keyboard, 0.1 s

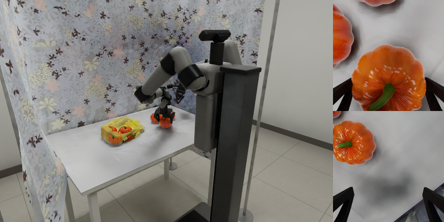R 89 490 1576, -24 97 2, 9 0 100, 89. L -8 576 1375, 10 95 30, 95 -1 -31, 89. Camera 616, 0 34 94, 100 0 0

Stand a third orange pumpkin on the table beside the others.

L> a1 r1
